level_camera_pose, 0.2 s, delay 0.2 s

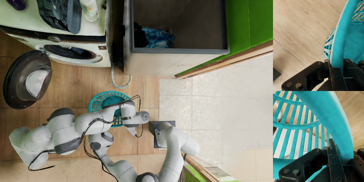R -207 1217 -126, -20 84 51, -86 10 -50, 8. L 90 1216 -181, -26 94 -19, -65 -3 76, 8. Camera 1635, 13 99 6, 99 -13 0
R448804219480584551414510450008 L522804205474594481435497576008

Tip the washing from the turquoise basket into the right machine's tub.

R447805217478584550415508448000 L521805207473594481436497576000
